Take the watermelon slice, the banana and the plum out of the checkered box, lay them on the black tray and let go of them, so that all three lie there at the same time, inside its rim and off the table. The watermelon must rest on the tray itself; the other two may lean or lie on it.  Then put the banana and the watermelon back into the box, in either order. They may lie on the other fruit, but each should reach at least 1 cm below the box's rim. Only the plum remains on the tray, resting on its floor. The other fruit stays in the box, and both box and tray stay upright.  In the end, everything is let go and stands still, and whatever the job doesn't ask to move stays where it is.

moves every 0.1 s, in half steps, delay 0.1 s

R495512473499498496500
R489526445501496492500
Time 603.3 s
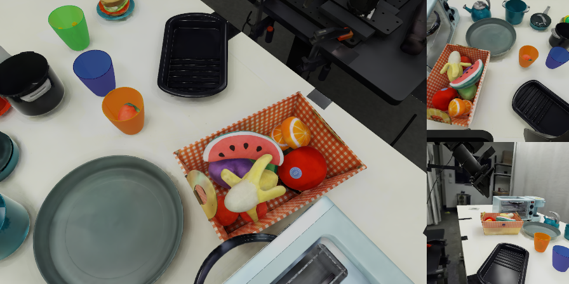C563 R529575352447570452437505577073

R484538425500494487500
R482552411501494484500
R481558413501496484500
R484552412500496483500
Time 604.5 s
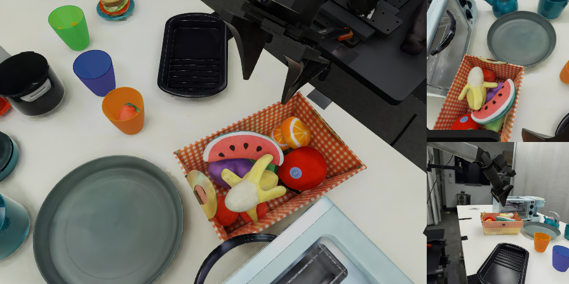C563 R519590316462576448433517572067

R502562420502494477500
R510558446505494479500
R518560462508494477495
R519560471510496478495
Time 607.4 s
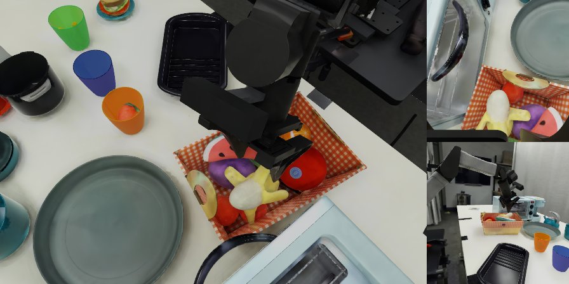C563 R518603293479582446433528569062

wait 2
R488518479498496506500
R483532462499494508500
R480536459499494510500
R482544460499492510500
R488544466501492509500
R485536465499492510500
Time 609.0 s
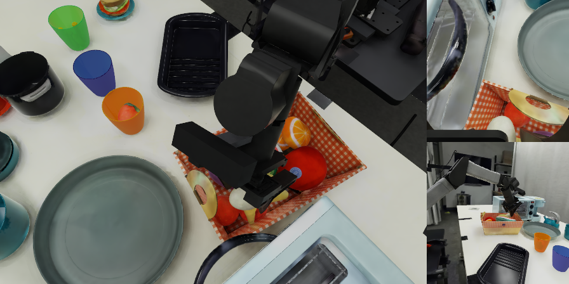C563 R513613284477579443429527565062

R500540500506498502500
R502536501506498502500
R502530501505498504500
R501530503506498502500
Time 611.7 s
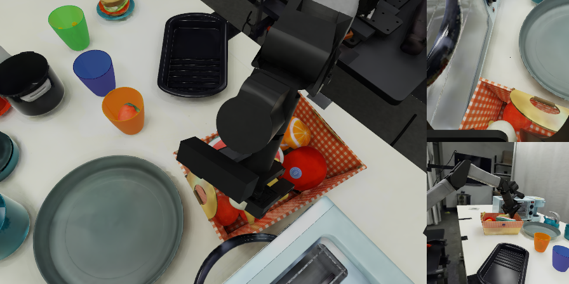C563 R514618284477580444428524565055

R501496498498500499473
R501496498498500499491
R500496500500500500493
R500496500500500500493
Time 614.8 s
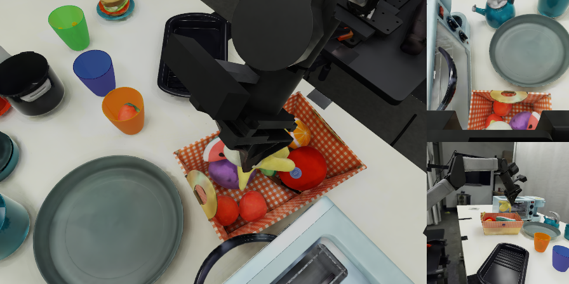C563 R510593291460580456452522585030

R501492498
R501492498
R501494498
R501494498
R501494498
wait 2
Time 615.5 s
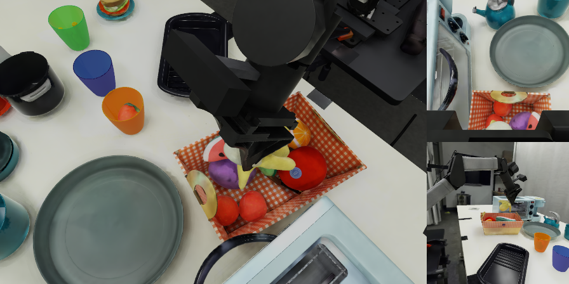C563 R510592291459580456452522585030

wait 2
R487502525498506499490
R473500554498512499490
R461502575497518497490
R448498577494520500490
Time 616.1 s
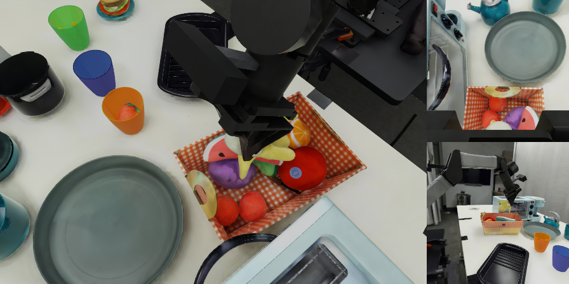C563 R509591299459582460456521587030

R443502571492520499490
R454512566492518497490
R461520563493516495490
R462524565493516495490
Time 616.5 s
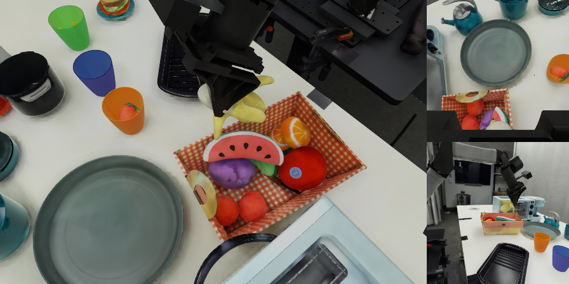C563 R500589313453581464467522592030

R463522563493514495490
R463526563493514495490
R464528562491514495490
R469534559491514495490
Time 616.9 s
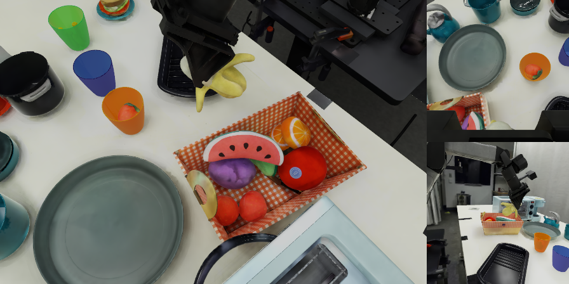C563 R494590325451581468476523594030

R470542557492512493490
R468548557491512495490
R469550553491510495490
R472556552491510495490
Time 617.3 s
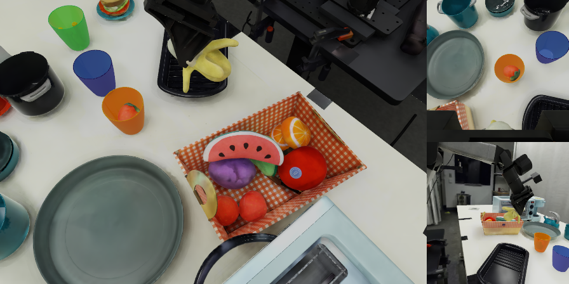C563 R488595339449582473488525596030

R470558551491508497490
R470560549491508497490
R470564549491508497490
R469566546490508499490
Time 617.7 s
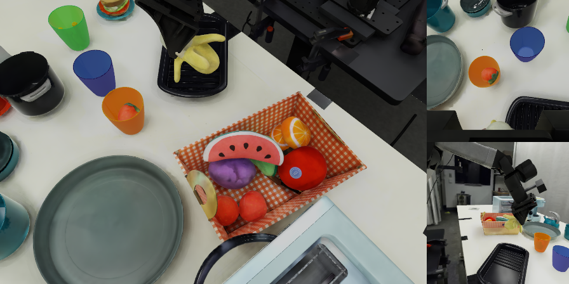C563 R483602350448582476497526596029

R472568543490508499490
R478576533492506499490
R482578521492502499490
R488580511492500497490
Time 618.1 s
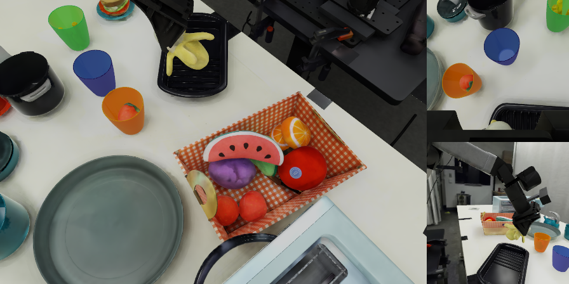C563 R479609358447582478503528596029

R494568500492496497490
R498572495495496496490
R501578492496494494490
R507584492499494491490
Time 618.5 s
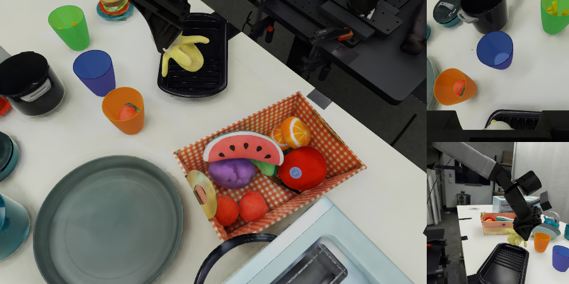C563 R477612359444579477504530595029

R508586494500494489490
R510588495500494487490
R512592496500494487490
R516594497501494485490
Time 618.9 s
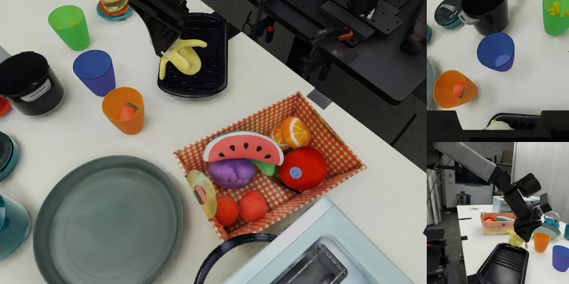C563 R476613359442578476503531595029

R516594497501494485490
R516588497501494485490
R516582497500494487490
R518576498500494487490
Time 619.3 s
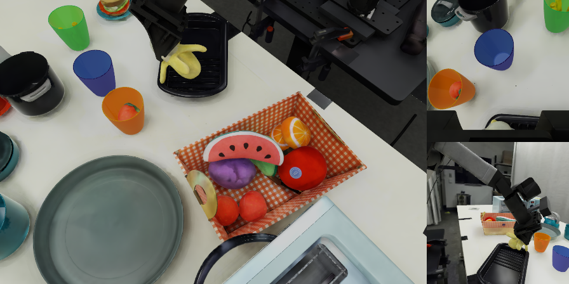C563 R476616359442578477503531595029

R517574500500494487490
R517572500501494485490
R518570498501494485490
R517566500501496485490
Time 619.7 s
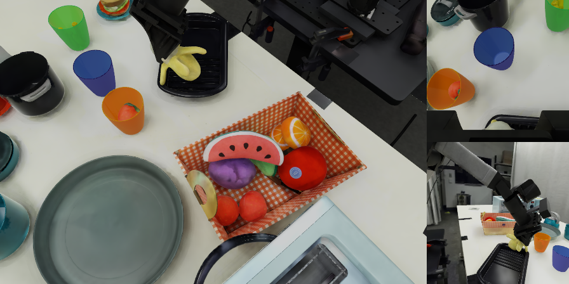C563 R476618359443578476503532595029

R516548501501496490490
R520540503504496489504
R521536505504498489490
R523528508506498487493
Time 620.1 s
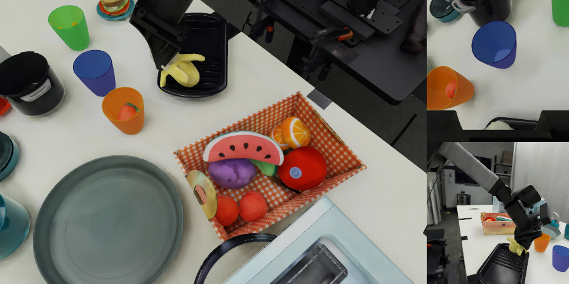C563 R475622358443578473502534594029

R523526508506500487493
R522524510506500489493
R522524510506500489490
R522522510506500489490
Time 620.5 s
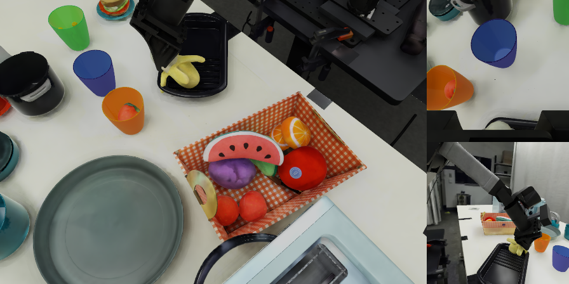C563 R475623358443578473502534594029

R522520510506500489490
R522520510506500489504
R519508511506500489500
R518496515506500489490
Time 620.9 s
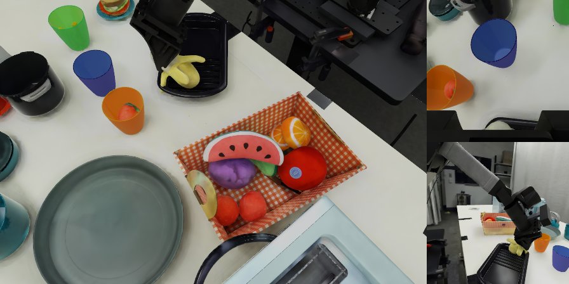C563 R475623358443578473502534594029

R517484519506500489490
R514472520506500489490
R511462523508500490504
R507450522506500494500
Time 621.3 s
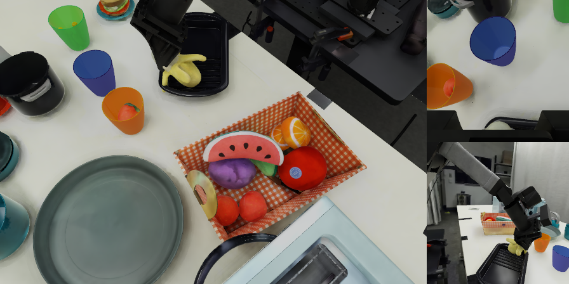C563 R476623358446580473502533594029

R500450517503502497490
R494452511
R489452507
R486452504500502506504
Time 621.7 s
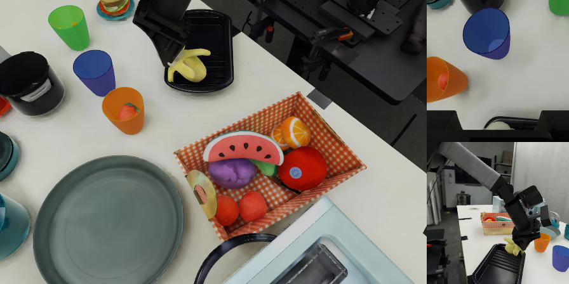C563 R478622360451583475503531595029

R486452504499502508500
R484452503499502508490
R480452502499502510490
R479454499498504512490
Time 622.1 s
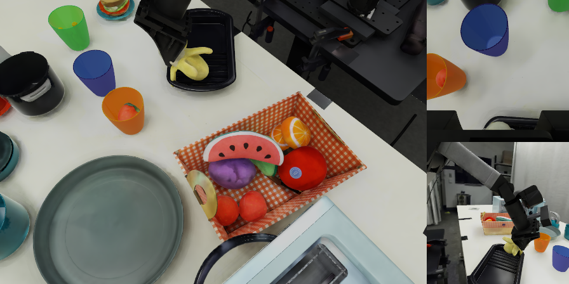C563 R480622361453585476504529596029

R476458496497502514504
R479462495495502513500
R481466493495502513500
R483468494496502511490
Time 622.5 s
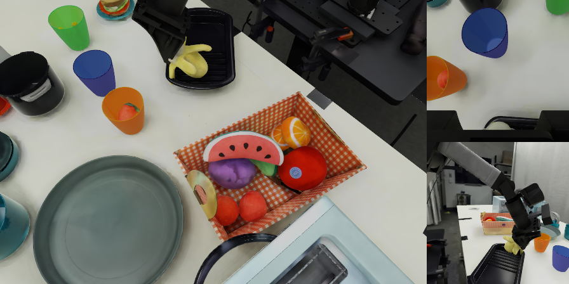C563 R479620361452584476504530595029

R485472495496502511490
R487480495497502509504
R489488496497502508500
R492498497499500504490
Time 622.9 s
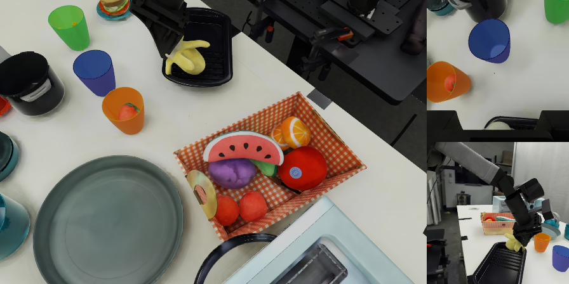C563 R477616361448582475502531595029

R496504499
R501506498501500498504
R501508498
R503508499
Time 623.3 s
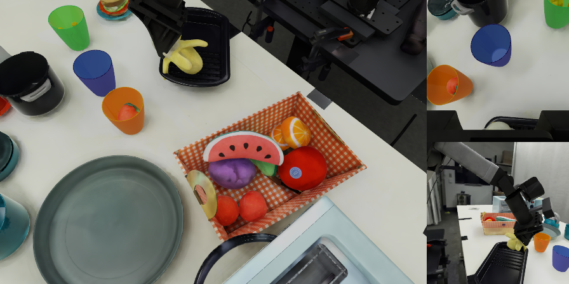C563 R477616361448581475502531595029

R503506499501500498490
R501506498
R501506498501500498504
R501506498
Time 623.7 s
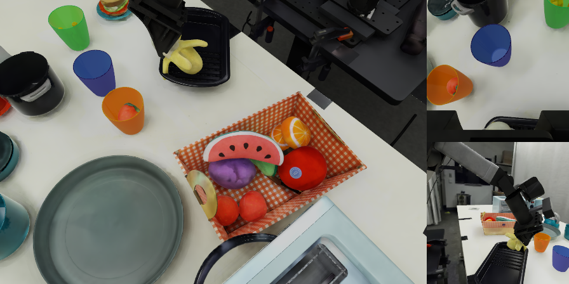C563 R476616361447581475502531595029

R503506499
R502508501501500498490
R502508501
R502508501501500498504
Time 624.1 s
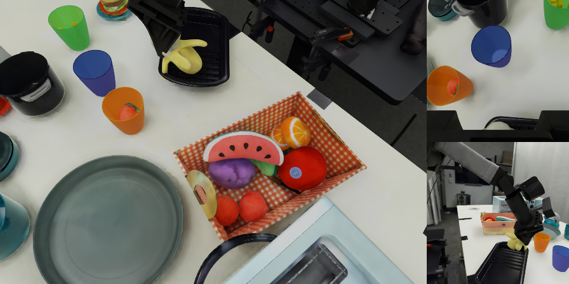C563 R476616361447581475502531595029

R499510491513494492500
R493510485524486487500
R493516478535480485500
R509532475543474479490
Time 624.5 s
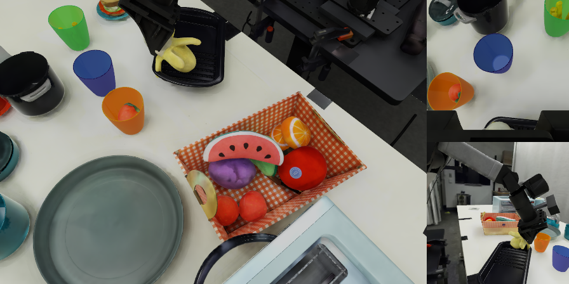C563 R472613359446581477501528596029

R529550483552472473490
R539560492557474471504
R542562502560474472500
R540556507561474477500
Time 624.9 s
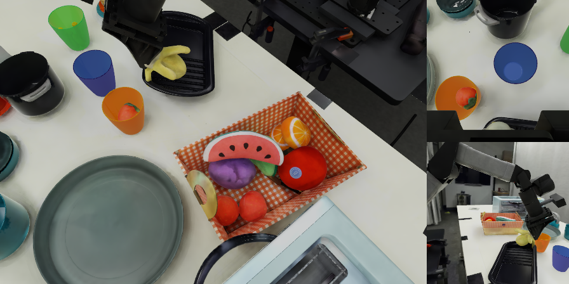C563 R469613352450586486490511599029

R538546518549480481490
R538542519546482482490
R535542523546482484504
R528542518545482486500
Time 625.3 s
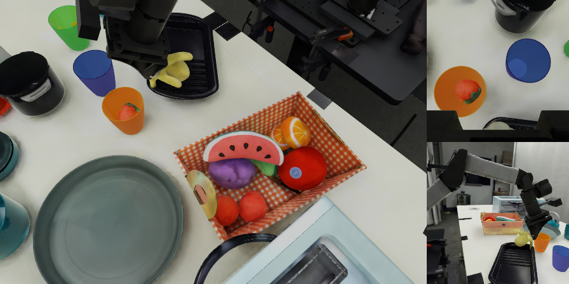C563 R470616349453588498481492598029

R531544513544480488500
R532544511544480488490
R531542513544480490490
R526540516539484490504
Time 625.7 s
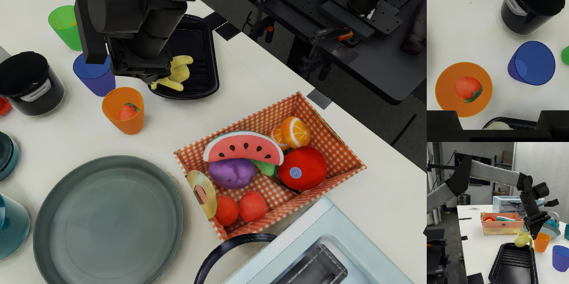C563 R471617347452587506475480595029

R524536521532488488500
R521532526525492488500
R520530528522494486490
R520530528519494488490
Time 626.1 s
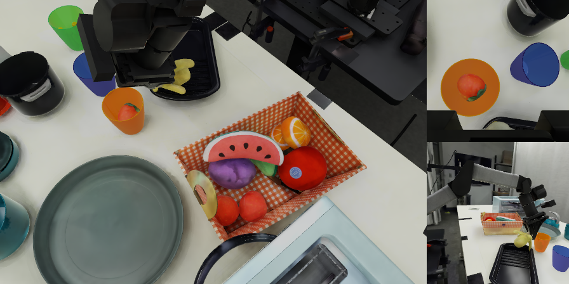C563 R471618347451586510471473592029

R521530526519496488504
R520528522517496489500
R517526517512498489500
R513520511507498492490
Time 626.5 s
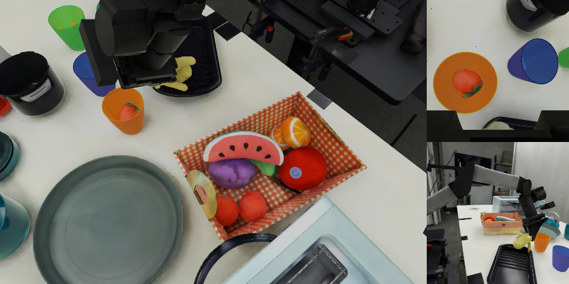C563 R472620349453587514469468590029

R509512503504500495490
R506506500501500498504
R504506499
R503506497
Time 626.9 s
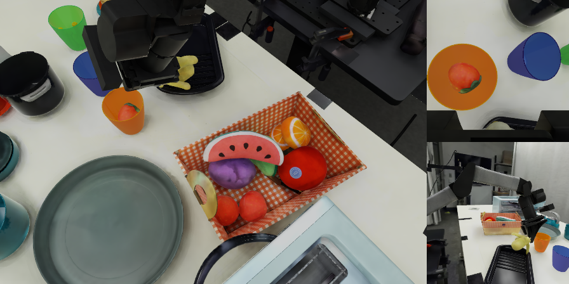C563 R473621350454587517468466588029

R503506497497500497490
R503504497
R503504497497500497504
R503504497
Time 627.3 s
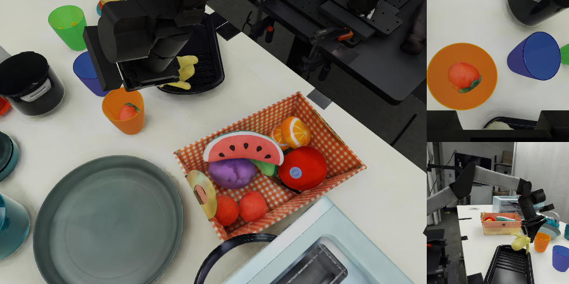C563 R473621350454587517468466588029

R503504497
R503504497499500497490
R503504497
R503504497498500499504
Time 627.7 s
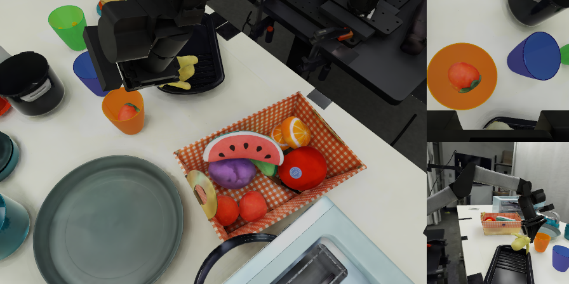C563 R473621350454587517468466588029

R503504497
R503504497
R503504497
R501504498498500499490
hold
